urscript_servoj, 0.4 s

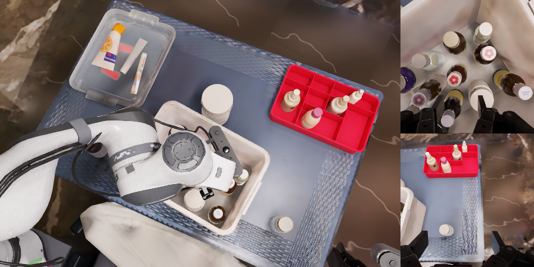R joints -5 -63 -7 -161 -1 126 -9, 351 -409 395, 48 1 -88, -2 -100 -2, 88. L joints -30 6 -16 -126 3 136 -9, 396 -49 195, 6 -5 -100, -64 -77 0, 51. Camera 276 -107 1113, 24 10 -97, 40 -92 0
servoj([-0.0860, -1.0979, -0.1228, -2.8041, -0.0191, 2.1979, -0.1556]) # right
rq_move(0) # right
servoj([-0.5211, 0.1081, -0.2739, -2.2005, 0.0541, 2.3732, -0.1530]) # left
rq_move(108) # left

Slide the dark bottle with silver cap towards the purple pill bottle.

servoj([-0.5026, 0.0018, -0.2525, -2.2953, -0.0038, 2.3103, -0.2968]) # left
rq_move(107) # left
